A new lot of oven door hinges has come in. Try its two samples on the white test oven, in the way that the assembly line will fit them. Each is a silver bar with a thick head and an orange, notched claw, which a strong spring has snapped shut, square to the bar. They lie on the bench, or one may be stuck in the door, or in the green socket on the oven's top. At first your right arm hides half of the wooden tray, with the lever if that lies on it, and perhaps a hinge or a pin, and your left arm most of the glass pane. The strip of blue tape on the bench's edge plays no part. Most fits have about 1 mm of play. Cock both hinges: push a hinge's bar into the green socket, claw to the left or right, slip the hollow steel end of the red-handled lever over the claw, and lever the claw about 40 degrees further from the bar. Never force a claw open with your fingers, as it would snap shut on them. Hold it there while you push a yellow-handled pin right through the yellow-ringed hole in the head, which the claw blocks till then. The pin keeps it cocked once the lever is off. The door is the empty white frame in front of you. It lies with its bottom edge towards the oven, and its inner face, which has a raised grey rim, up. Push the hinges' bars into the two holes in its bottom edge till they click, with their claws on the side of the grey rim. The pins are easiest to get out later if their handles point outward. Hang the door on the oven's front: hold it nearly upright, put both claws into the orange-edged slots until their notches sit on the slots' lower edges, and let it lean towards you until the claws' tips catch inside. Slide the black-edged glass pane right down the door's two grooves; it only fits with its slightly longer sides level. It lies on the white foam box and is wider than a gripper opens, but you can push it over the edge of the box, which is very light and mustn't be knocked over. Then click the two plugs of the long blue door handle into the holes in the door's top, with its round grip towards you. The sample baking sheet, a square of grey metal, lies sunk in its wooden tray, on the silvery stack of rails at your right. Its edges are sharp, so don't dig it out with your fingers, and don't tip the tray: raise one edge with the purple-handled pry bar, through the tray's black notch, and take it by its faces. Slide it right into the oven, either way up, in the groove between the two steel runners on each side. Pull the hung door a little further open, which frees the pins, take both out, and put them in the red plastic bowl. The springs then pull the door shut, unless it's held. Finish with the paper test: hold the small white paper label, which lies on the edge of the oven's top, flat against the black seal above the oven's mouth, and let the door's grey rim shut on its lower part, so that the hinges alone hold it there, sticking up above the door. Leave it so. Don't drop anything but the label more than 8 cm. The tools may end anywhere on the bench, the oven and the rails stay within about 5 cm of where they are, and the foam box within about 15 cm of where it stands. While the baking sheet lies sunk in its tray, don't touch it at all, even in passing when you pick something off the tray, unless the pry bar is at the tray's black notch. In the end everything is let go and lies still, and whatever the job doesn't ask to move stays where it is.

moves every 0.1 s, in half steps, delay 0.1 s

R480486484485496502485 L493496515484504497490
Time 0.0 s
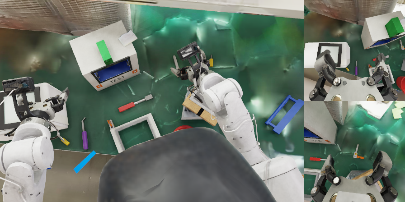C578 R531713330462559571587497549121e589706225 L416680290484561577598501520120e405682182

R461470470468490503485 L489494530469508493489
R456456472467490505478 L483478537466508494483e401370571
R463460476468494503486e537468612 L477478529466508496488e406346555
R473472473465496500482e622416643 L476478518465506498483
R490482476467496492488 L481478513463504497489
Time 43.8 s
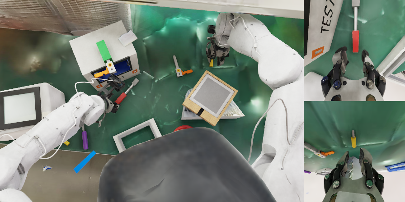C578 R572754343499599484600500493031e587645292 L459754297524593529577500436041e403651226

R497522497 L508522502
R497518497 L507518504
R496516499 L505516504
R497516497 L505514504
R498514499 L506514502
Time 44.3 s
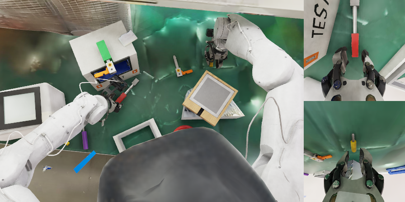C578 R571759342499599484600500493031e585649291 L460758298524593528577500436041e406654228

R498512499 L506514502
R496512499 L506514502
R497512497 L503512503
R496506499500498500469 L504506501498500501460
R496502499500498500469 L502502501498500501460
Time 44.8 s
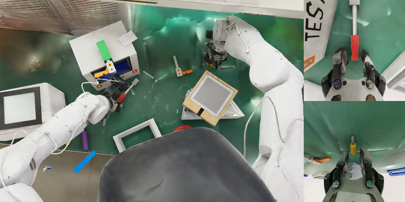C578 R571761341499599484600500493026e584651291 L461761298524593528577500436035e408656229

R498500501500498500481 L502500501500500500472
R498500499500498500487 L501500502500500500479
R498500499500500500487 L501500502500500500479
R500500500500500500487 L502500501500500500479
hold
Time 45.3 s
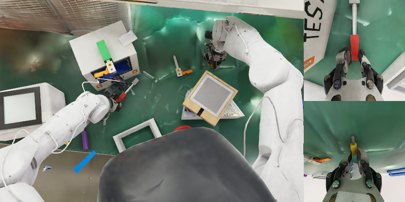C578 R571762341499599484600500494014e584651291 L461761298523593528577500436022e408656229

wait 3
L504494487500518500490
L511490472499534502490
L508492467499538502490
L507496471500536500490
L501500482500522500490
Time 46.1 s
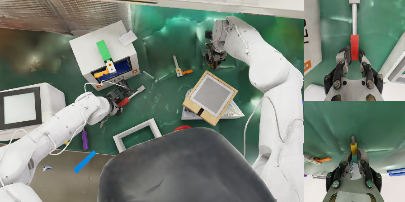C578 R571761342499599484600500494014e584651291 L464760292529593520558500418022e407653229

L500502485500518500490
L500502485500518500490
L500504485500516500490
L501502490501514498490
L501502490501512498490
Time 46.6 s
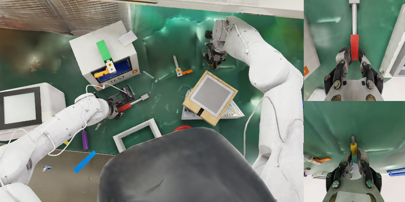C578 R571762341499599484600500494014e584651291 L465761288533593515545499410022e407652230

L497502495500508500514
L497502497500504500507
L498500501498502508506e504506501
L498500501496502513500
L506500502491500522500
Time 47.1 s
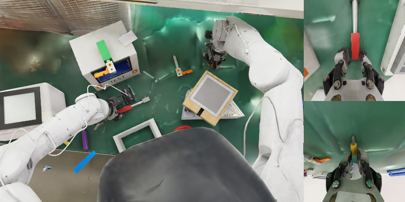C578 R571762341499599484600500494014e584651291 L465761287530595513541499409029e408652231

L502502501486500533500
L507500506485502535500
L502500507485502535500
L501502504485502537500
L501500504485500537500
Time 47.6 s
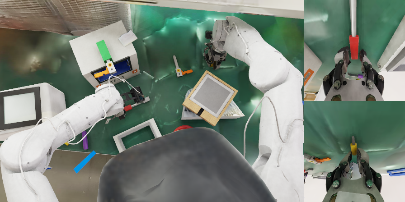C578 R571762341499599484600500494014e584651291 L465762287501600499541499409029e420652240

L503500505492500520471
L501502504498500506471
L494504498499500502480
L494504498499500502480
L497504497499500502480
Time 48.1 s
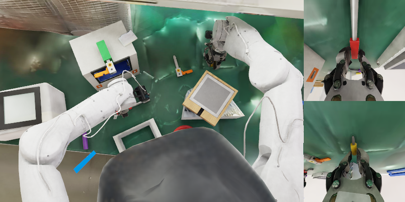C578 R571762341499599484600500494014e585650291 L466761288489599495541500409021e427651244

L497504497
L497504497
L497504497
L497504497
L497504497
L497504497
L497504497
L497504497
L497504497
L497504497
L497504497
L497504497
L497504497
R488466498496504505490 L483462493
R476432495495506509490 L471420491502500501490
R465438500493512515490 L457414497
R453464496490514518490 L454432494507502498490
R454480493488514517490 L448446486
R470488495492508512490 L466464494
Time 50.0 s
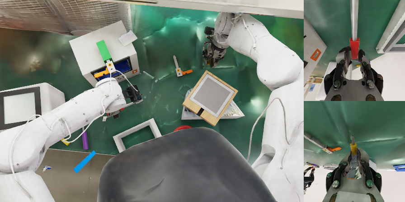C578 R564751340487597477598510485014e587645291 L457747284488599496540501408021e417643240

R470488497494510513490 L466462494502504499490
R458482494491514516490 L460452488502506499490
R454478493488516517490 L448442491
R472486496493510510490 L468460497
R472484496493510510490 L470458497502502499490e469478470
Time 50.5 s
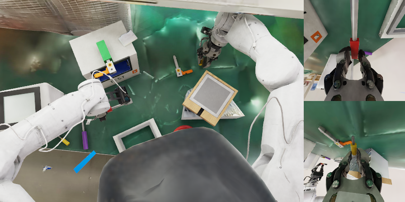C578 R554747338472592472594520474014e586647291 L446737282488599498538502407021e407635233

R460476494492514514490 L462448493503504497490
R454474494490516518490 L451438498
R472482496493510510490e512508495 L468458501
R473480494493512510490 L468460503502502499490
R460472494491516516490 L458452500
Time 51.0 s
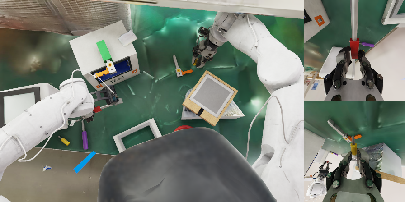C578 R545742336459586469588528461014e588648291 L437726280490599499535502406021e399629225

R455470491488516517490 L446442505
R473480494492510512490 L467460507
R473478492493510510490 L467460511
R465470492490516514490 L459452513500502500490e494466484
R456462493488516517490 L444442521e495462482
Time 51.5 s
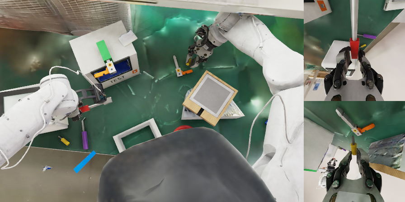C578 R536735334445577468578534448014e592648290 L426715280490599498534502406021e396623219

R474476496493510510490 L462460516
R465466492490514514490 L461450526500496500490
R446448486484522520490 L451432538
R436432483482526526490 L459418567499498502490
R437428479482524526490 L485422577498498501490e551452553
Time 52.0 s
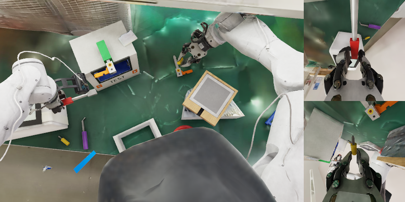C578 R524725331428563470562538432014e597647288 L415702287490599496536500407021e397616219

R448432480483520522490 L501450552e542458540
R454436480484518520490 L495476524
R461446484487516517490 L498496501
R462446482487514515490 L503498503
R460442480485514514490 L503496503e510480503
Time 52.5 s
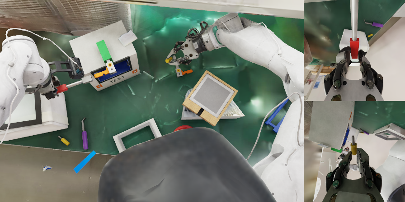C578 R513711327415547475544537418014e605646284 L415696294489599495536499407021e402611224

R460438480485514516490 L503496503e511478503
R460438480487514517490 L498494501
R458438481487516517490
R458438481487516517490
R475462486493508510490
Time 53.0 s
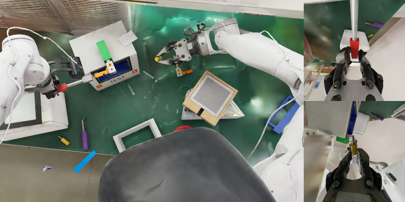C578 R503696323407531483527530408014e611645281 L415695294489599495536500407021e404609225

R473466486493506510490
R462454488489514516490 Le510486503
R453444482488514517490 Le510486503
R451450481487514517490
R446452484486516519490
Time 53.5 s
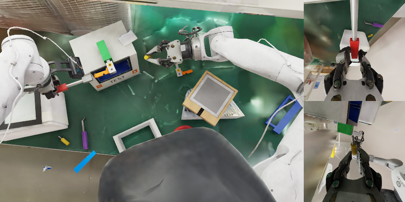C578 R492683320402516494510523403014e612646280 L415695294489599496536500407021e405607225

R451462483488512517490
R445466481488512519490
R437468487485516521490e479532508
R446476484488512517490e479532506
R448484486488510517490
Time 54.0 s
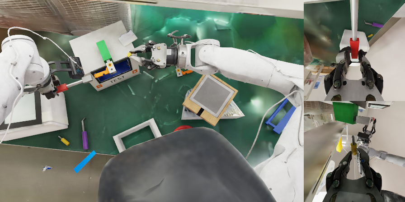C578 R479675318400501506494514401014e609649281 L415695294489599495536500407021e405607225

R447488490488512517490
R448490486489510516490
R464492489492506512490
R471498493493504508490e479532500
R476506497496504507490e482536499
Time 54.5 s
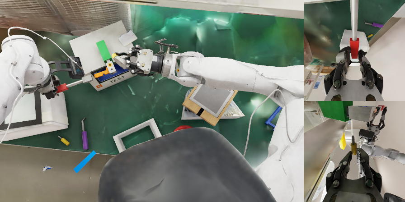C578 R468673317402489515484505401014e602656284 L415695294489599495536500407021e405607225

R480508498496504507490
R484508497496504507490
R485504500496502505490
R486504498497502503490
R487502500497502503490
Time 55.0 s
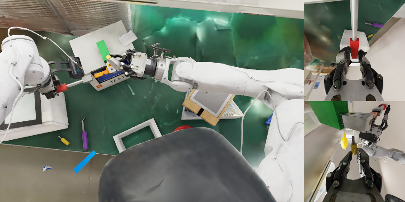C578 R464675316403485519481501402014e598662284 L415695294489599495536500407021e405607225

R488502498496502505490e490526493
R490502499e492528491
R494504498
hold
hold
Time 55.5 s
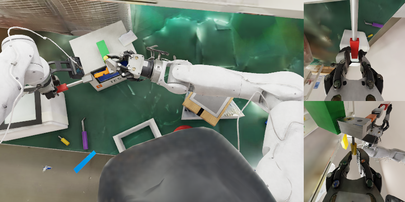C578 R462675316404483520480498402014e596666283 L415695294489599495536500407021e405607225

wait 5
L506502502
L511502505
L513502506
L511500505
L509500505
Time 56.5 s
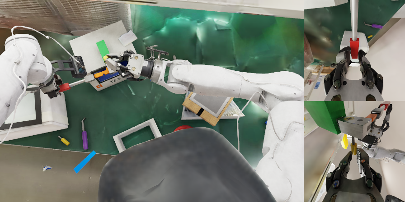C578 R462675316404483520480498402014e596666283 L417696295490599495535499407021e406607226

L507500504
L509502505
L509502505
L505502504
hold
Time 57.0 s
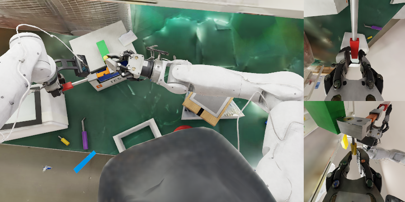C578 R462675316404483520480498402014e596666283 L420696296490599495535499406021e407607227

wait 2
L513500504499498502490
L529500507499496502490
L535500494502488501490
L530500478502480501490
L527498460502472501490
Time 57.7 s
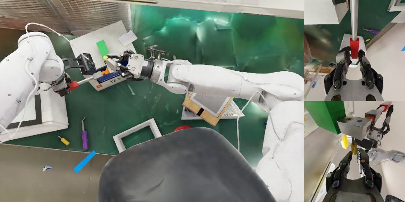C578 R462675316404483520480498402014e596666283 L425696295489599495542500409021e409606228

L531500451502464499490
L538500449501462498490
L540500451501464498490e503472484
L544500457501464498490e506472487
L546500458501464498490
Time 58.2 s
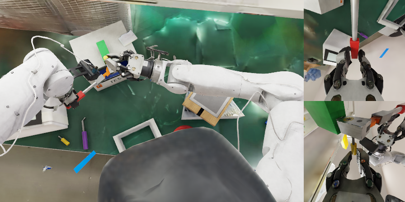C578 R462675316404483520480498402014e596666283 L434696282491599492572501431021e408601224

L530500476502480499490
L529500481502482499490
L534500479501478498490
L533498481501478498490
L522498490501488498490e512484502
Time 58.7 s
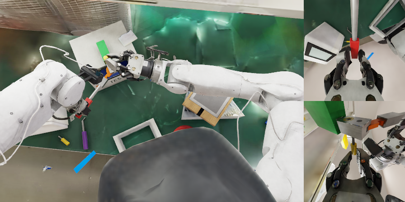C578 R462675316404483520480498402014e596666283 L440696277493599491584501446021e408598223

L519498493500492500490e514484502
L519500493502490501490
L521500492502490499490
L518500495501492498490
L516498494501492498490
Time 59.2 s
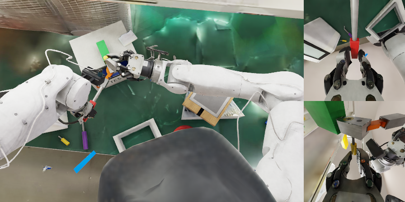C578 R462675316404483520480498402014e596666283 L445696274494599490590501456021e410596223

L516498494501492498490
L516500496501494498490
L514500496500494500490
L511500497
L506500500
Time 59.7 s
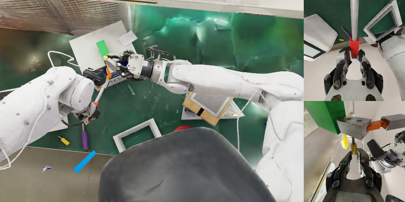C578 R462675316404483520480498402014e596666283 L447696273494599490592501462021e410596223

L504500499
L504500499
L504500501
L504500501
L504500501
L504500501
L504500501
L504500501
L504498501
L504498501
L504500501
hold
R501504502
R503510505
R503514503501502498490
R502516501
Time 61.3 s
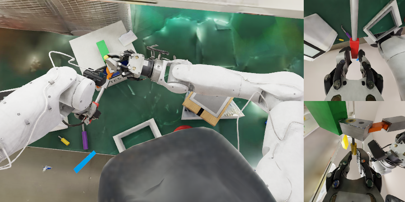C578 R462677317404483521479499402014e596666283 L447696273494599490592501462021e410596223

R501520498
R501520498
R501518498e498518493
R500516500e498518491
R500522500
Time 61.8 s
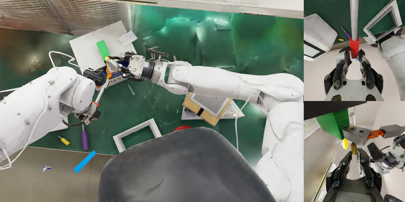C578 R462679317404482521479499402014e596668282 L447696273494599490592501462021e410596223

R498528499
R500532500
R500516500
R501506498
hold
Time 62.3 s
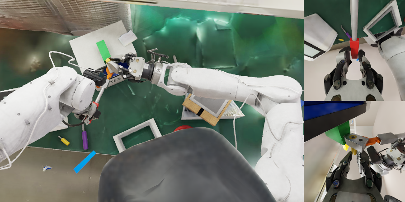C578 R462683317404483521479499402014e595670281 L447696273494599490592501462021e410596223

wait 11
L487498509500512500490
L472498517498524499490
L470498518498524499490
L473500515498520499490
R500500500500500500517 L477500499500512500490
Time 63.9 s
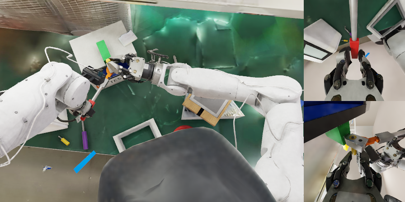C578 R462683317404483521478499402014e595670281 L442696276492599490585501447021e409596222

R500500500500500500517 L477500485
R498500499500500500514 L471502464
R499496502 L464504454500496500490
R529500500 L477512458499484498490
R557506496 L491520466499472496490e482504478
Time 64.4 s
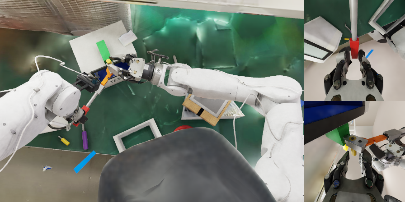C578 R463684316404483521479499402029e596670281 L437697269494599490585500447021e406596218

R548508500 L495514482499480496490
R537502522500512500500 L496514486499480498490
R542494546501522502500 L503518489499472496490
R543496551501524502500 L502520486497474495490
R541496552499524502500e520510483 L502522488497476495490
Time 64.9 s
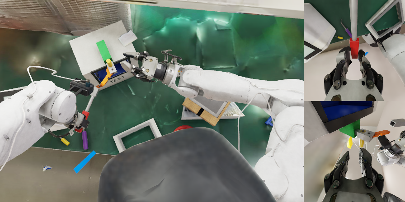C578 R474685321406484530469499405029e603668277 L439701265501599489594496466021e403598215

R542494556499526502500e518510482 L505524491497474495490
R543496559500526500500 L505524489497474495490
R542496556500524500500 L506524493497474495490
R542494561502526501500 L509526497497472495490
R541494558502526501500 L508526500497474497490
